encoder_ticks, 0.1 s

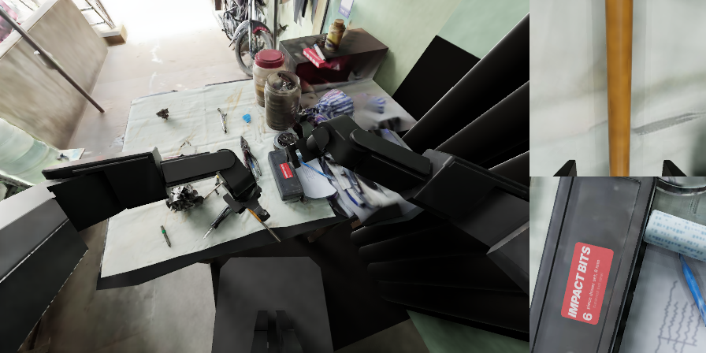R joints -42 31 63 -104 -52 -32 73, 545 -95 140, 28 24 -93, 47 -88 -8, 99. L joints 49 -26 -83 92 24 -68 -60, 423 90 37, 1 -1 -100, -68 74 -1, 40. Torso joints 13. Base. Camera 220 25 577, 50 0 -87, -1 -100 -1
1575,2402,2766,870,1453,1683,2876,99,2603,1750,1101,3093,2317,1280,1368,40,13,0,0,2048

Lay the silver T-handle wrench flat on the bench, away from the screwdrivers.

1575,2402,2766,870,1453,1683,2876,100,2598,1754,1101,3085,2296,1280,1385,40,13,0,0,2048
